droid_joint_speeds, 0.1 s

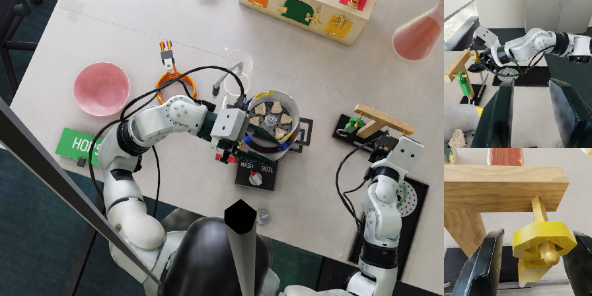R joints -31 -49 6 -5 59 41 -27, 402 -254 113, 91 -11 -40, -11 -99 2, 42. L joints -56 48 -6 -25 -68 56 -42, 238 -7 266, 3 -99 -14, -100 -3 0, 28. Camera 87 24 936, 18 7 -98, 38 -92 0

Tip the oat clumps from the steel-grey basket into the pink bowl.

[0.73, -0.18, -0.44, -0.89, 0.41, 0.13, -0.35, 0.48, -0.80, 0.23, -0.73, 1.16, 0.86, -0.19, -0.86, 0.64]
